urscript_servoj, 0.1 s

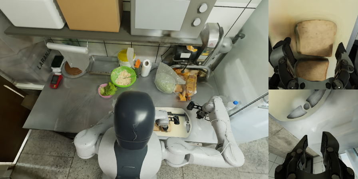R joints -30 5 38 -96 -1 -52 88, 309 -540 151, -1 0 -100, 82 -57 -1, 30. L joints 17 -117 2 -63 26 6 -69, 239 -288 39, 3 -30 -95, -99 -10 0, 90. Camera -81 -15 1167, 51 3 -86, 7 -100 1
servoj([-0.5282, 0.0903, 0.6608, -1.6720, -0.0163, -0.9097, 1.5304]) # right
rq_move(191) # right
servoj([0.3052, -2.0456, 0.0374, -1.0944, 0.4534, 0.0972, -1.2012]) # left
rq_move(66) # left

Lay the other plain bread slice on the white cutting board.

servoj([0.2602, -2.0027, -0.0041, -1.1887, 0.4328, 0.1360, -1.2643]) # left
